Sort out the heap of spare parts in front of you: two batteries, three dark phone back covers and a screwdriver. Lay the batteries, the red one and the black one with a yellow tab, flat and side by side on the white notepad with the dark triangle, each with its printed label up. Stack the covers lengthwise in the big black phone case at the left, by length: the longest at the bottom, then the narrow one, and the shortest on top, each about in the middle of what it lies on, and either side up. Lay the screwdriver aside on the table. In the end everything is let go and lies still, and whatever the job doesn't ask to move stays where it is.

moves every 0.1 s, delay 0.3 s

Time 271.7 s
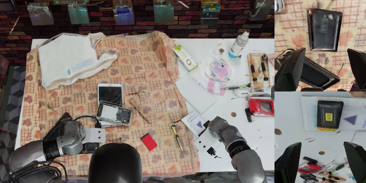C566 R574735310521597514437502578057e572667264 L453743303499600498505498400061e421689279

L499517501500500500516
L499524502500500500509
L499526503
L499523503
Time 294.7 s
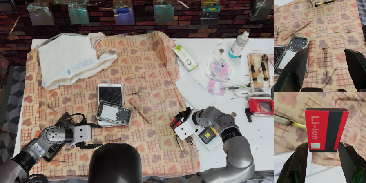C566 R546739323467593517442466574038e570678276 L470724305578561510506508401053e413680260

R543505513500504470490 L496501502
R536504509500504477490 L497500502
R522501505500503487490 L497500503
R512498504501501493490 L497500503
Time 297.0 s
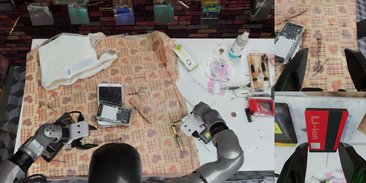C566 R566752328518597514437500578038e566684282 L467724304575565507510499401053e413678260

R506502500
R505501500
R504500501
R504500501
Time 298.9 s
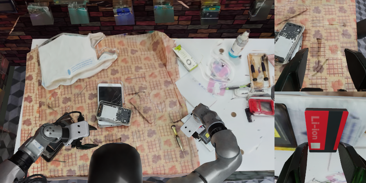C566 R567754328520597515437501578039e565685282 L467724304575566507510499400053e413678260

R501499501500501500510 L487501502500501508500
R500499501500500500507 L472503506499501517500
L459504508498501524500
R498495500 L449505510497500530500
R499491500 L446506510497500532500
R500477500 L446506511497500532500
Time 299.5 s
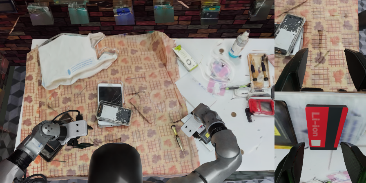C566 R568753328521597515437501578048e566685282 L457725305560580504508500400053e414678261

R501465501 L447505511498500531500
R502452501 L458504508499500524500
R503447500 L468503505499500518500
R502457500 L483501503499500509500
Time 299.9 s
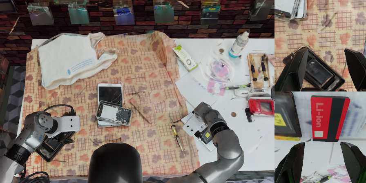C566 R571744329523596515438503578048e567681280 L440727309527596501506499400053e414678263

R501469500 L492500502500499504500
R500484500 L497499501
R499492500
R497497500
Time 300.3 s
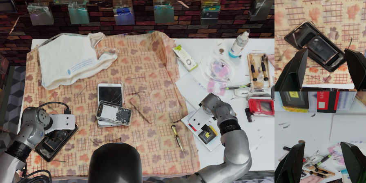C566 R572730329522596515437503577048e568675278 L434728310517599499506498400053e415678264

R497497501
R497498501
R497498501
R497498502
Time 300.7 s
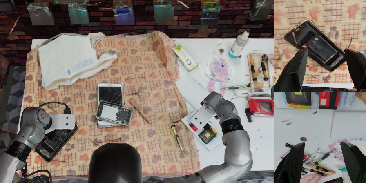C566 R572729329522596514437503578048e568674278 L434728310516599499507498400053e415678264

R497498502
R497498501
R497498502
R497498502
R497498502
R496498502
R496498502
R496498502
R496498502
R496498502
R497499501
R498500501
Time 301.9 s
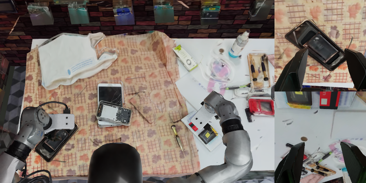C566 R572729329522597514437503578048e568674278 L434728310516599500507499400053e415678264

hold
hold
hold
hold
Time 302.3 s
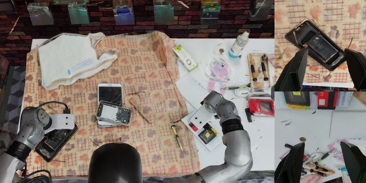C566 R572729329521597515437502578048e568674278 L434728310516599500507499400053e415678264

done
